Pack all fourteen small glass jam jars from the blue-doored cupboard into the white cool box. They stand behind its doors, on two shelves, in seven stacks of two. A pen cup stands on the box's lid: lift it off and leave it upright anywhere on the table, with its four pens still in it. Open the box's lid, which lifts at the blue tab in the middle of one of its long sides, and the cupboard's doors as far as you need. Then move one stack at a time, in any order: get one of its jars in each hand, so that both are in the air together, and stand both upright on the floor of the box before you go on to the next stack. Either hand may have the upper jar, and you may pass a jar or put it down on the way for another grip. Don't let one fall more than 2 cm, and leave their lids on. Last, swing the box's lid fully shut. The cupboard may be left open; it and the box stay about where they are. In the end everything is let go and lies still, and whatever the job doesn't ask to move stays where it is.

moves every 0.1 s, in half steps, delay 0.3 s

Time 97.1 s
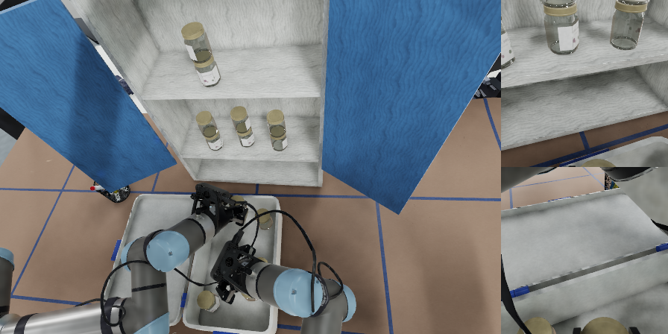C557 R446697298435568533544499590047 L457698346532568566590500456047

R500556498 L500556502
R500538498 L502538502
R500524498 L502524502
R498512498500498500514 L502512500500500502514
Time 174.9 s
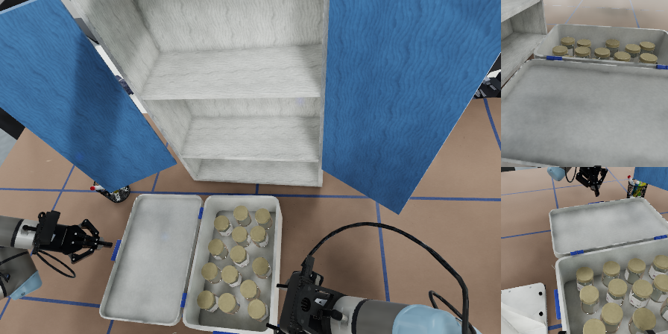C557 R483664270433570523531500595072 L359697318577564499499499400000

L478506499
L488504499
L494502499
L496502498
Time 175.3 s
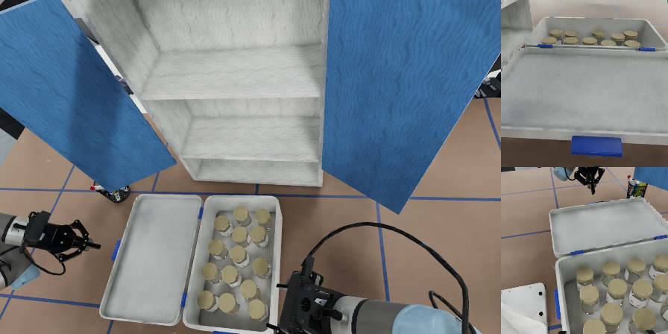C557 R483664270433570523531500595072 L349700318576564493491499400000

hold
hold
hold
hold
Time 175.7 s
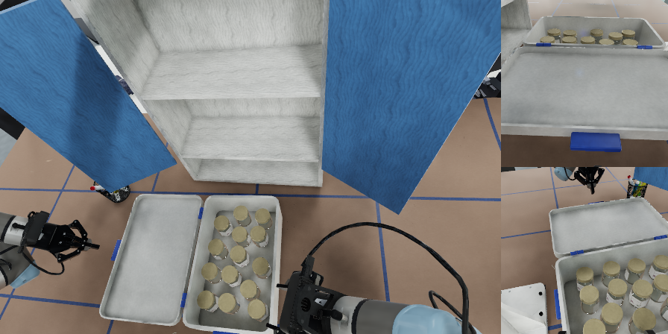C557 R483664270433570523531500595072 L348700318576564492490499401000

hold
L504510500
L508518501
L520546500
L532568498
L540578497
L546578497
L550560496
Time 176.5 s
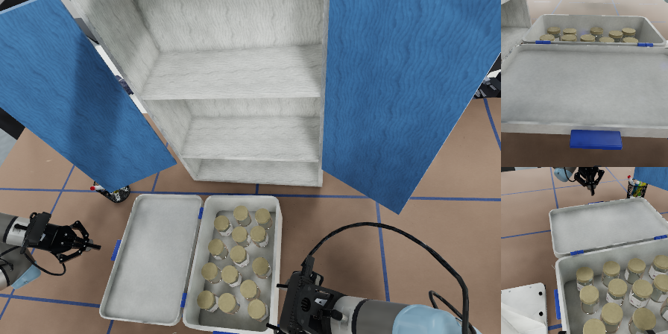C557 R483664270433570523531500595072 L349702318576564492490499401000

L554540496
L546510495
L536486496
L524458497
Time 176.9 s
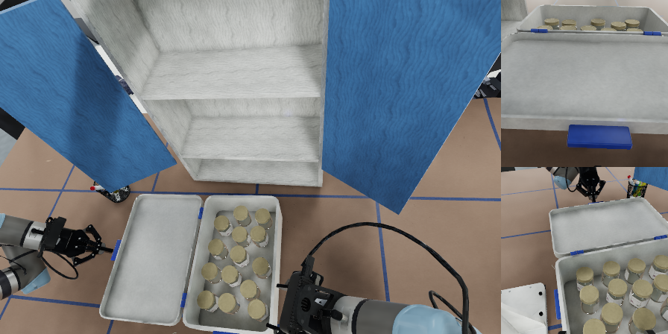C557 R483664270433570523531500595072 L354711318576564492490500401000

L514436498
L508414497
L508396499
L518366498
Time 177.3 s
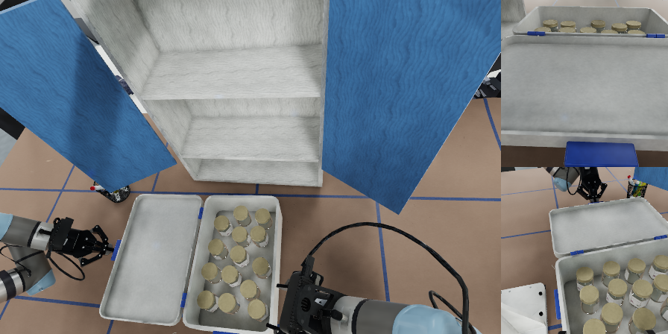C557 R483664270433570523531500595072 L358710317576564492490500401000

L528342497
L546320495
L562306493
L583304490
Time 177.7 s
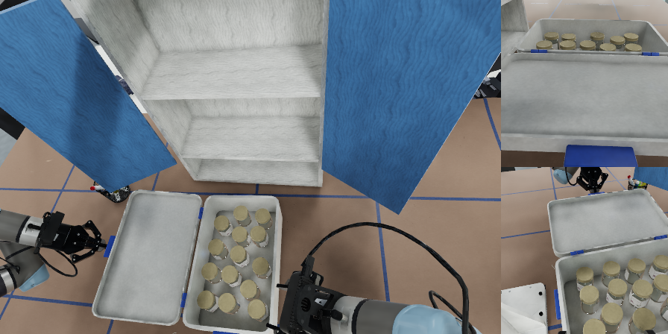C557 R483664270433570523531500595072 L359699317576564492490499401000

L601306488
L623318486
L641330482
L661348481
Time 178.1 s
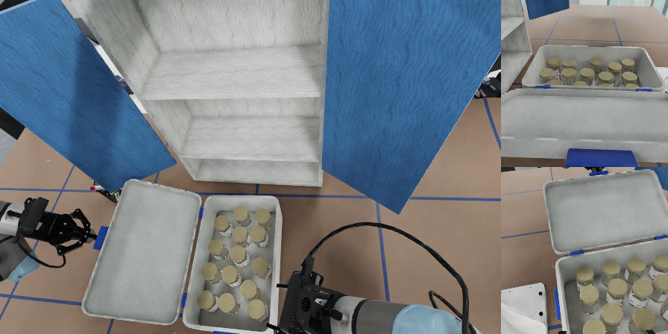C557 R483664270433570523531500595072 L366677317576564492490499401000

L675364480
L689388478
L700408475
L708432474
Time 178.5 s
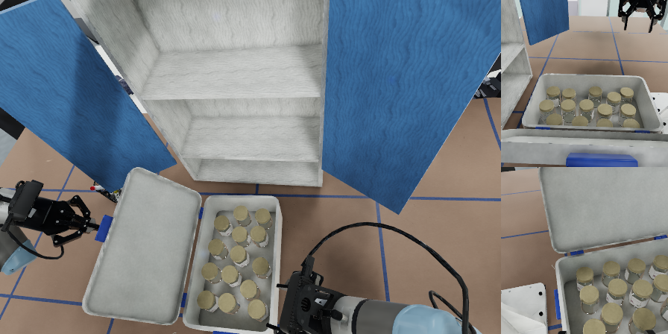C557 R483664270433570523531500595072 L382656315576564492490499401000

L716452473
L718478473502500502500
L720500473
L718526473503500508500
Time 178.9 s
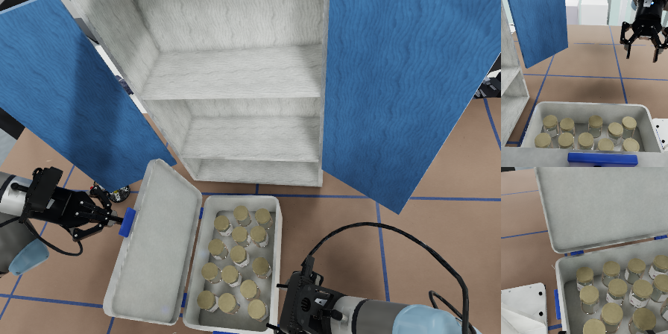C557 R483664270433570523531500595072 L406645313576564492490499401000

L714546473501500512500
L707574476502500518500
L699594477501500524500
L685618477503500528500
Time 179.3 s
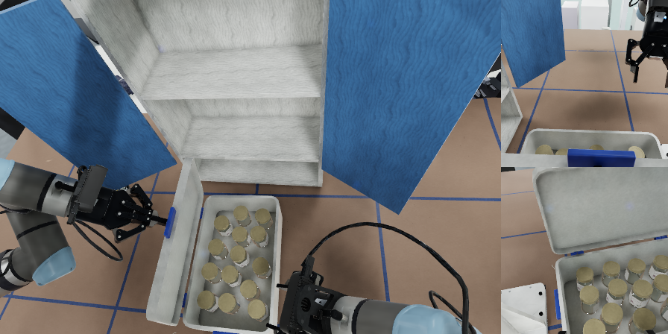C557 R483664270433570523531500595072 L432644310575565493490500401000

L675634478503500530500
L657654480504500532500
L643668481504500532500
L617672482501502530500
